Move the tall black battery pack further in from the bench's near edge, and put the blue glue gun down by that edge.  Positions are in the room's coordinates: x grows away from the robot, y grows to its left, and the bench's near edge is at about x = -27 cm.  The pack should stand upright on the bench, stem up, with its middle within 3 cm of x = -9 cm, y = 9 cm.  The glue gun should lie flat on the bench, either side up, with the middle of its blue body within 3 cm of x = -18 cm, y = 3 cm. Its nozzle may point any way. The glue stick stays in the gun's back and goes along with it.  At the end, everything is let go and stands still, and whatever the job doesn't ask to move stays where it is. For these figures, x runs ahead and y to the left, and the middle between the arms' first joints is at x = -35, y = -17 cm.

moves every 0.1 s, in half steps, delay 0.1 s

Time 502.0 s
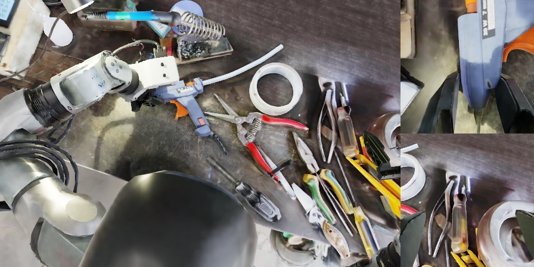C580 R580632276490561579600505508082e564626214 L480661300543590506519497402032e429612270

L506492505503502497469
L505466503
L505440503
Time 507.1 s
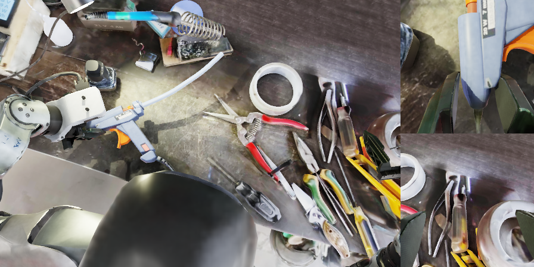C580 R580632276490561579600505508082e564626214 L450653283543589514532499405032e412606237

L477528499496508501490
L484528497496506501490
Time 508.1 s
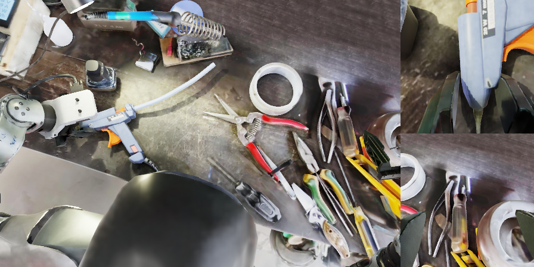C580 R580632276490561579600505508082e564626214 L445661285544589511526499403032e413607237

L500504494
L498504494
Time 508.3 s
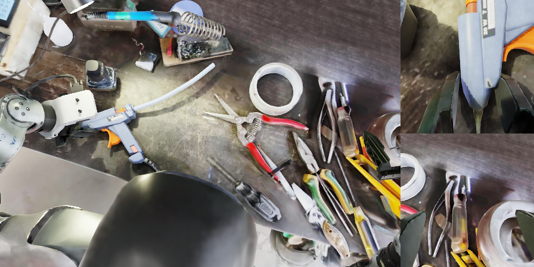C580 R580632276490561579600505508082e564626214 L445661285544589511526499403032e413607237

L500504494
L500504494
L500504494
L500504494
L500504494
L498504494
L499502496
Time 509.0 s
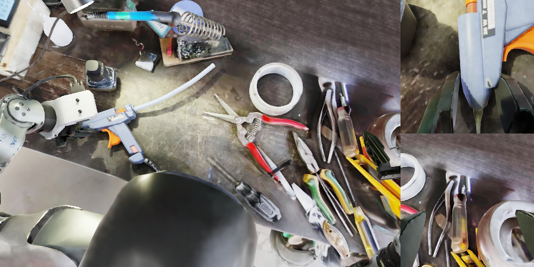C580 R580632276490561579600505508082e564626214 L445661284544589511526499403032e413607237

hold
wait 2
L499502498500502500521
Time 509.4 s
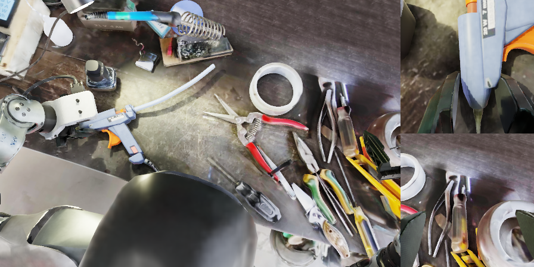C580 R580632276490561579600505508082e564626214 L445661284544589511525499403032e413607237

L499500498500502500521
L497502499500500500517
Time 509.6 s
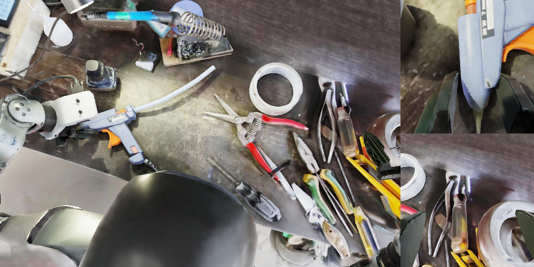C580 R580632276490561579600505508082e564626214 L446661284544589511525500403042e413607237

L495502497
L495502497
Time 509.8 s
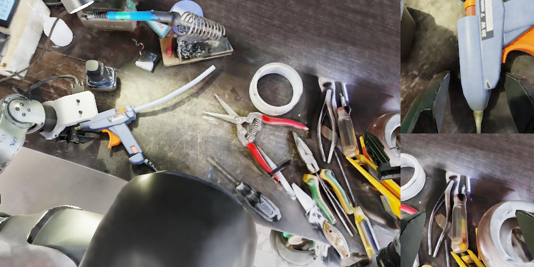C580 R580632276490561579600505508082e564626214 L446661284544589511524500403051e413607237

L495502497
hold
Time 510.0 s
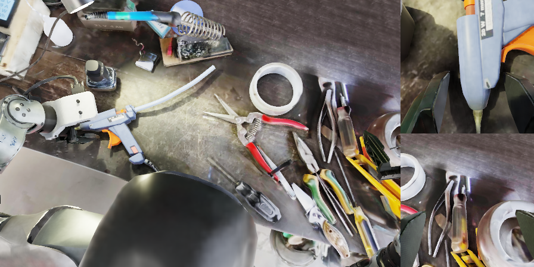C580 R580632276490561579600505508082e564626214 L446661284544589511524500403051e413607237

L491472497
L484440497
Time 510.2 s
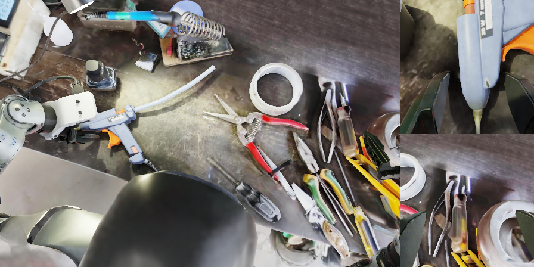C580 R580632276490561579600505508082e564626214 L445661284544589510524499403051e412607236

L480414498
L481404500
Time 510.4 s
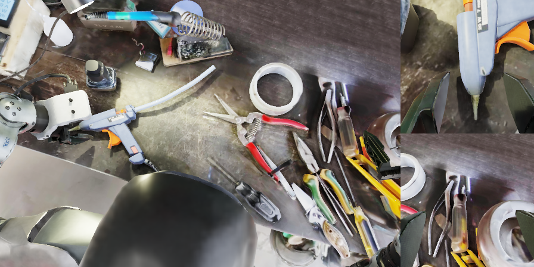C580 R580632276490561579600505508082e564626214 L443656283543590510524499403051e412606235

L481404500
L480406498
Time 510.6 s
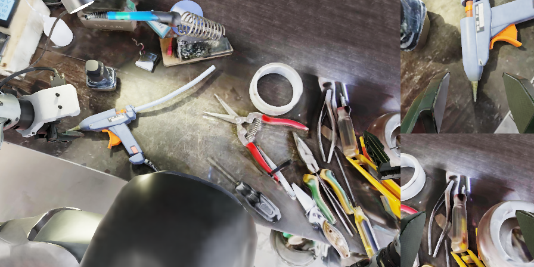C580 R580632276490561579600505508082e564626214 L441647283543590510524499403051e412604234

L487440500
L494472502
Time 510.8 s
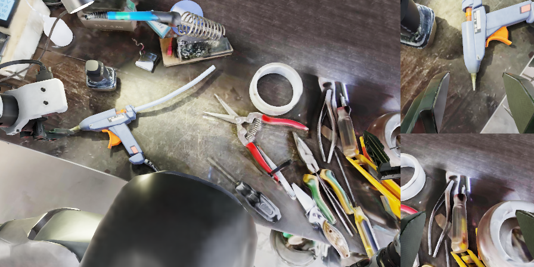C580 R580632276490561579600505508082e564626214 L440640283543590510524500403051e412603233

L500492500
hold
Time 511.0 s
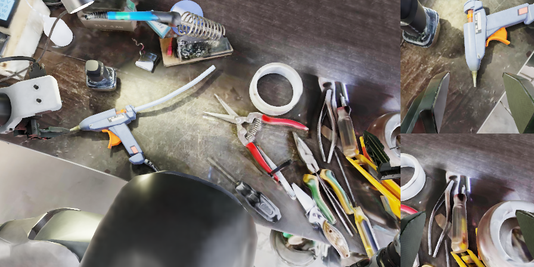C580 R580632276490561579600505508082e564626214 L440638283543589511524500403051e412602233

hold
hold
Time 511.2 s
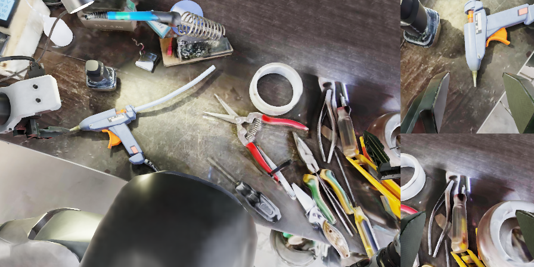C580 R580632276490561579600505508082e564626214 L440638283543589511524501403051e412602233

hold
hold
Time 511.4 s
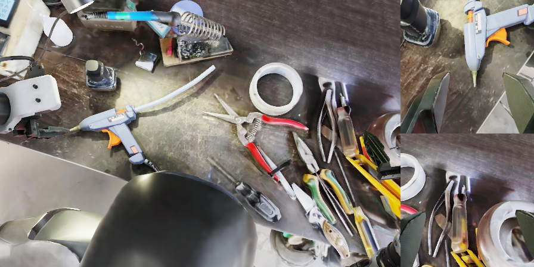C580 R580632276490561579600505508082e564626214 L440638283544589511525500403051e412602233

hold
hold
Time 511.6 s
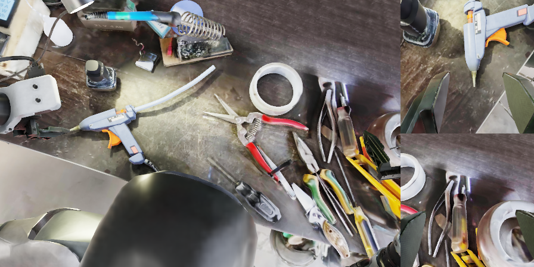C580 R580632276490561579600505508082e564626214 L440638283544589511525500403051e412602233

hold
hold
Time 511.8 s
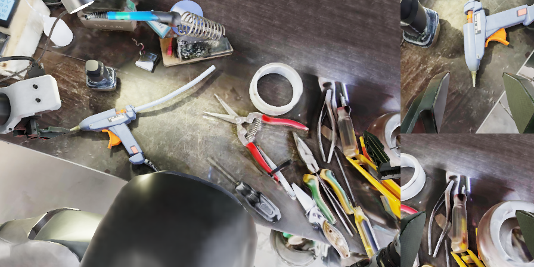C580 R580632276490561579600505508082e564626214 L440638283544589511525500403051e412602233

hold
hold
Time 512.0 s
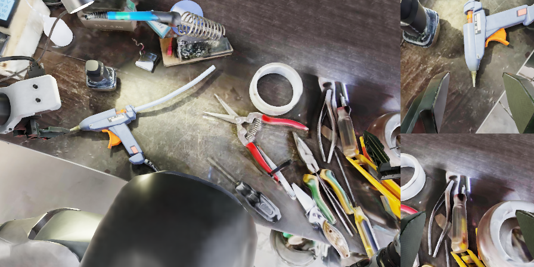C580 R580632276490561579600505508082e564626214 L440638283544589511525500403051e412602233

hold
hold
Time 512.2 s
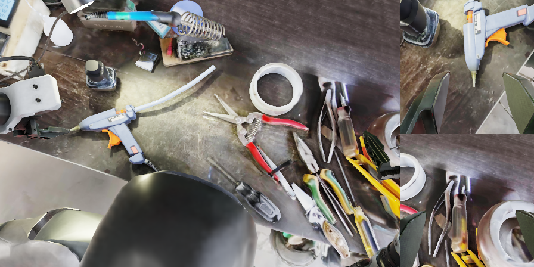C580 R580632276490561579600505508082e564626214 L440638283544589511525500403051e412602233

hold
hold
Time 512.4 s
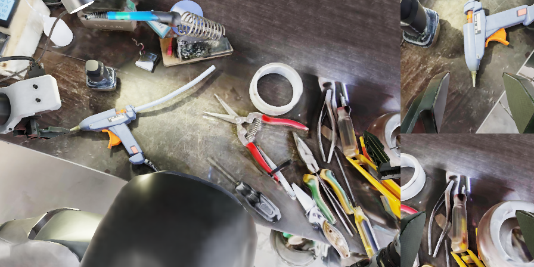C580 R580632276490561579600505508082e564626214 L440638283544589511525500403051e412602233

done
